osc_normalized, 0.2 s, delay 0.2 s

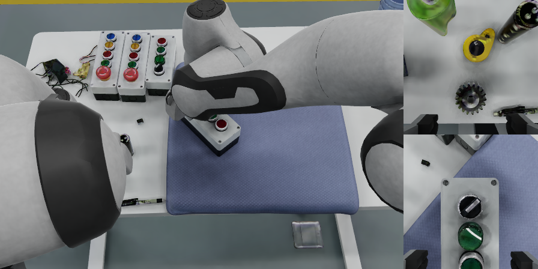R 576 89 142, -1 -1 -100, 61 -79 0, 78. L 423 351 92, -1 0 -100, 0 -100 0, 63. Camera 37 116 901, 52 -2 -86, -3 -100 0

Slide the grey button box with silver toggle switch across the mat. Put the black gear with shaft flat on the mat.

[0.002, 0.000, -0.058, 0.000, 0.000, 0.000, -1.00, -0.005, 0.001, -0.079, 0.000, 0.000, 0.000, -0.65]
